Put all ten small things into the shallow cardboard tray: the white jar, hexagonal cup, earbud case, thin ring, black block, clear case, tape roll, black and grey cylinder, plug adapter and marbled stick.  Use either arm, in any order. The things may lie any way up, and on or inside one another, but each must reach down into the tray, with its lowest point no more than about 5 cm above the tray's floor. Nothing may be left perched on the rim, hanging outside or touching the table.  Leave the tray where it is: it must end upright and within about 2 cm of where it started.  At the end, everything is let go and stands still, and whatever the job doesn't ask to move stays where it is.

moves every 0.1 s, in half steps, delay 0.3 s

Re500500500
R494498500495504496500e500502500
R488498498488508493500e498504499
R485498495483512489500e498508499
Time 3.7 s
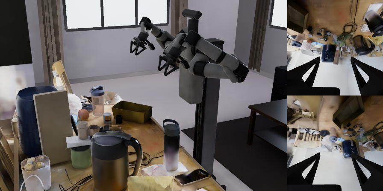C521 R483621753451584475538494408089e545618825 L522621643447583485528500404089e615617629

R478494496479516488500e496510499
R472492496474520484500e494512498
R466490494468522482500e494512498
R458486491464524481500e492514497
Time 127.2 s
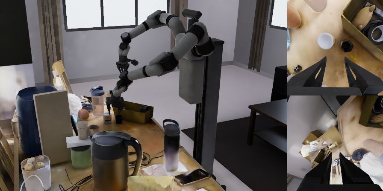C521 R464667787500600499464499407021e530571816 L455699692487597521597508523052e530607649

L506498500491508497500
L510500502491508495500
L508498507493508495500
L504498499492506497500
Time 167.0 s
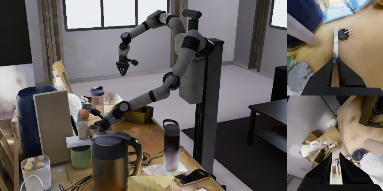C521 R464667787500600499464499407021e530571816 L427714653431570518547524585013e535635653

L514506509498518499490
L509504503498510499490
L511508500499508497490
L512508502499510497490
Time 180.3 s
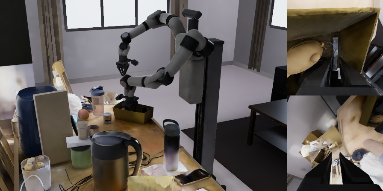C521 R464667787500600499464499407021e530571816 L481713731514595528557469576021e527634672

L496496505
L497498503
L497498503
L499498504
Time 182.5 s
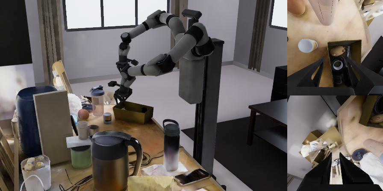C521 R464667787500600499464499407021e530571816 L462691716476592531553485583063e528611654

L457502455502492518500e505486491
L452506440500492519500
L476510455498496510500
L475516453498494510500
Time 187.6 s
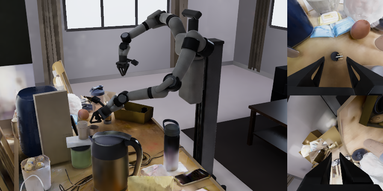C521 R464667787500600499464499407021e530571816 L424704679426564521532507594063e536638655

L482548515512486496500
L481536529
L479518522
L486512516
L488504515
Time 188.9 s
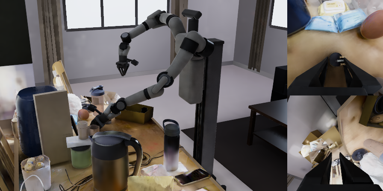C521 R464667787500600499464499407021e530571816 L420716679426565518524500597041e528637668

L497498503
L498498499499500502462
hold
hold
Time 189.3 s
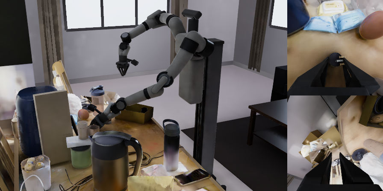C521 R464667787500600499464499407021e530571816 L419716680426565519524499597039e528637668

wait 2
L501490498
L500478500
L504462495
L508454490
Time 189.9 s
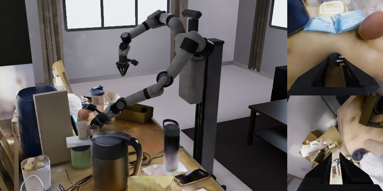C521 R464667787500600499464499407021e530571816 L419715680426564519524499597038e528637667

L520442492
L530434498
L522462493
L509494486
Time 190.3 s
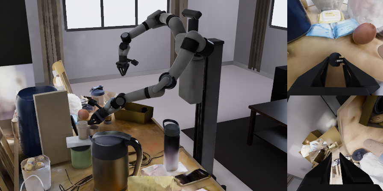C521 R464667787500600499464499407021e530571816 L420707682425564519524499597038e532638662

L506508489
L505508493
L506508494
L506508494
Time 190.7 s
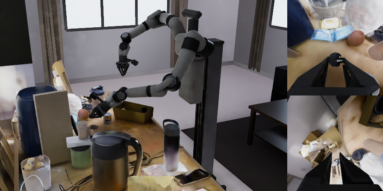C521 R464667787500600499464499407021e530571816 L422698683424563519525500597038e536638656

L504504495
hold
hold
hold
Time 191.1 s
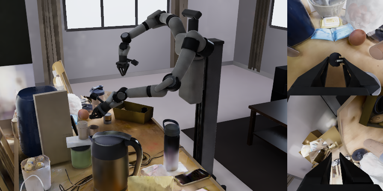C521 R464667787500600499464499407021e530571816 L423699682425563519524500597038e536638655

L523492519497512497490
L545486540492526493490
L535482532493522495490
L530476528495522496490
L543478539492528493490
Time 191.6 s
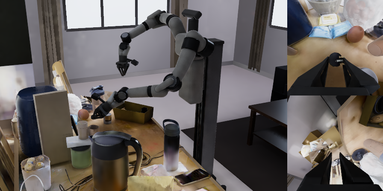C521 R464667787500600499464499407021e530571816 L427700685428566521529501596038e537637653

L538482537494524494490
L536480534495524496490
L545480540494528494490
L538484537494524494490
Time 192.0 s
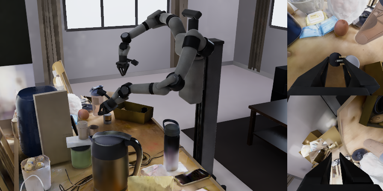C521 R464667787500600499464499407021e530571816 L435697692435571529545505589038e540634648

L536480536493524495490
L546480542492530493490
L540484538494524494490
L535484534493524495490e500486494
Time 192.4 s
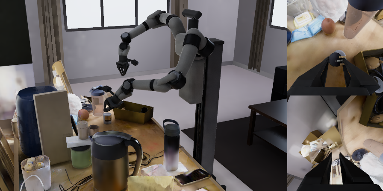C521 R464667787500600499464499407021e530571816 L444694699444575535559507580038e541630645

L546488542491528495490
L541492538495524496490
L538490537495524496490
L544490537489528494490
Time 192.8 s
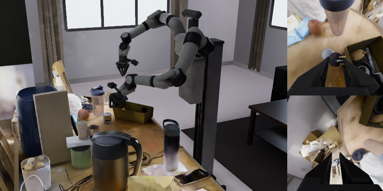C521 R464667787500600499464499407021e530571816 L453692706454580540573507568038e540626643

L540492538493526495490
L536494541495526496490
L542498547491530495490
L539496550495526496490
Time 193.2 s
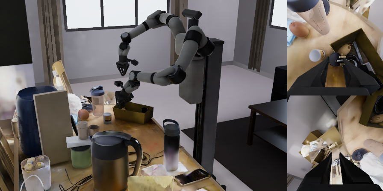C521 R464667787500600499464499407021e530571816 L463692713466584542583507555038e539622643

L534502548495526496490
L541518545491530495490
L536516543496526494490
L522524533495524496490
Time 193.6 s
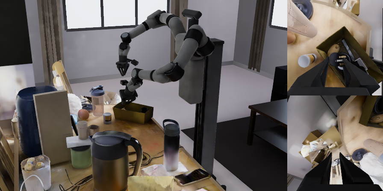C521 R464667787500600499464499407021e530571816 L471693720476587543592505540038e537619644

L515534524492524497490
L520536526496524494490
L510516525499516497490
L501514515498514499490
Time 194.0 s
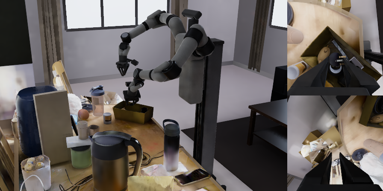C521 R464667787500600499464499407021e530571816 L478699726487590541597503524038e534618648

L500518511498514499490
L501520509499512497490
L500514511499512497490
L502510513501512498490
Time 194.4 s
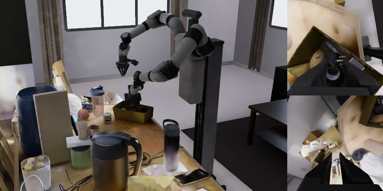C521 R464667787500600499464499407021e530571816 L480705728494592539599501514038e532619651

L502506513500508500490
L500506511
L501508509
L502510507
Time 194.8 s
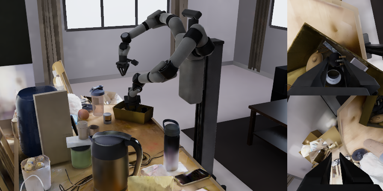C521 R464667787500600499464499407021e530571816 L481708728497592538600500509038e531619653

L501512509
L500506511502504501514
L500500513504504501510
L500496511502504501509
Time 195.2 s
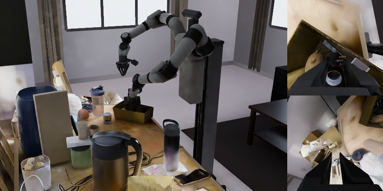C521 R464667787500600499464499407021e530571816 L480710728497593537600500508038e531620654

L501498509
L501498509
L501498509
L501498504
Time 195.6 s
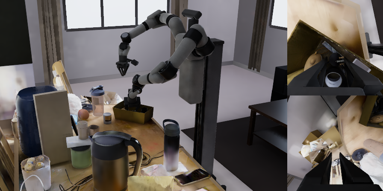C521 R464667787500600499464499407021e530571816 L480711729497592538600500508047e531620654

hold
hold
hold
hold
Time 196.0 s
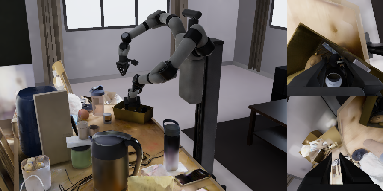C521 R464667787500600499464499407021e530571816 L480710729497592538600500507047e530620655

L500488500
L500478500
L496462494500496500500
L490452486499492497500
L466448460494486498500
L445442446494484500500
L440452442494484500520
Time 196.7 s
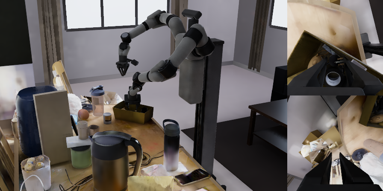C521 R464667787500600499464499407021e530571816 L481706731498592538600500506047e530618654

L445464446494484498520
L452474451495484496511
L448476449494484498500
L446478451494486498500
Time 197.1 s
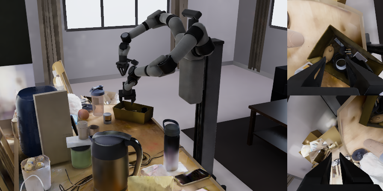C521 R464667787500600499464499407021e530571816 L471696723495594535599500514060e529611652

L447482453494486498500
L444484461496488501500
L443486463496488501500
L449490465497490501500
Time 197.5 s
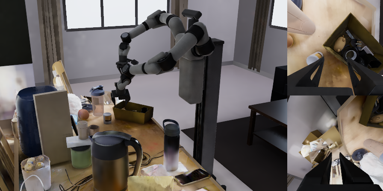C521 R464667787500600499464499407021e530571816 L462693712494595531597498524066e528608653

L464490481499494502500
L474500490500494500500
L473508492500494500500
L475510493499494502500
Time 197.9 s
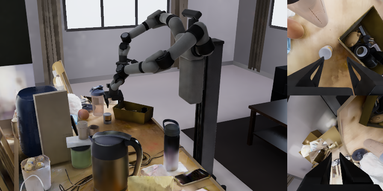C521 R464667787500600499464499407021e530571816 L452692704492596527595499532066e526607656

L484512496
L487508500500496500500
L488504498
L489504500
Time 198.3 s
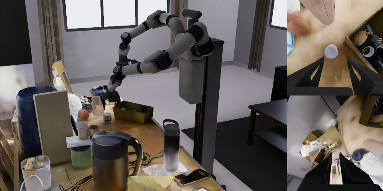C521 R464667787500600499464499407021e530571816 L447694701491597525594500535066e524608659

L490504498502496501500
L490504498
L488506498500496500500
L490502498
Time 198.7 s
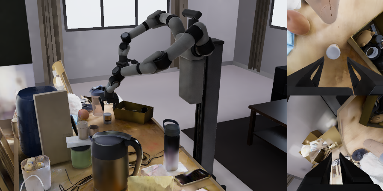C521 R464667787500600499464499407021e530571816 L446696700491597524593500536066e523609661

L496498505
L498496506
L497498503
L497496503
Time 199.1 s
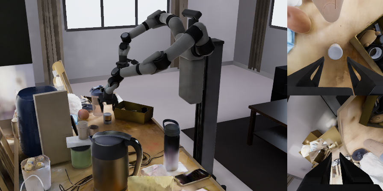C521 R464667787500600499464499407021e530571816 L444697699491597523593500538066e522609662

L497496503
hold
hold
hold
hold
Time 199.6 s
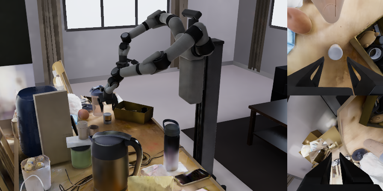C521 R464667787500600499464499407021e530571816 L444697699491597523592500538066e522610663

L498524506
L495548509
L500554511
L500546511
L495528507
L497520503
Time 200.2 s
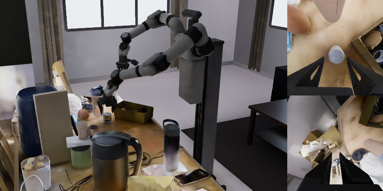C521 R464667787500600499464499407021e530571816 L443703700491597523592499538066e522612666

L496512501
L496510501
L498506499499500502460
L498502499499500502460
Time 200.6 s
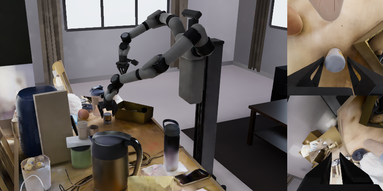C521 R464667787500600499464499407021e530571816 L443708701491597524592499538066e521616669

L497500497499500502460
L497502497499500502460
L499500497499500502460
L497500497499500502460
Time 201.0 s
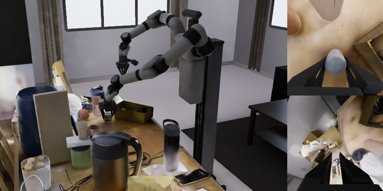C521 R464667787500600499464499407021e530571816 L443709702491597524592499538051e521616670

L498492495
L499480497
L499464497
L497454490
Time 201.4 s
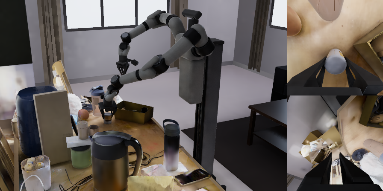C521 R464667787500600499464499407021e530571816 L443709702491597524593499538051e521616670

L498442489
L502432490
L500454489
L502484490
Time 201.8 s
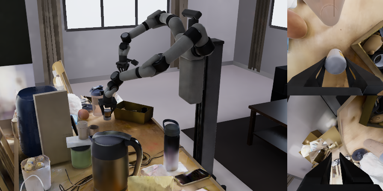C521 R464667787500600499464499407021e530571816 L443702703490596525593499537051e521613667

L507502492
L509504493
L509504493
L509504493
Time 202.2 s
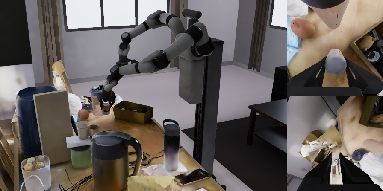C521 R464667787500600499464499407021e530571816 L441694703488596524593502537051e521609664

L506502496
hold
hold
hold
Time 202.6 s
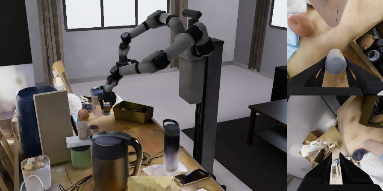C521 R464667787500600499464499407021e530571816 L442695701490597524592501538051e522609664

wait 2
L522472510500506500490
L543442518501514498490
L547440517499514502490
L548456509499512504490
